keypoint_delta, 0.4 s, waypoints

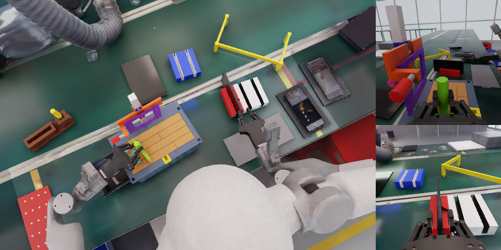R 197 938 324, -35 16 92, 94 1 35, 25. L -157 876 193, 75 -2 66, 66 0 -75, 17. Camera 1037, 0 96 29, 100 0 0

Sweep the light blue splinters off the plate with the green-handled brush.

R500500500496500499504500502 L487500492489500512511500487
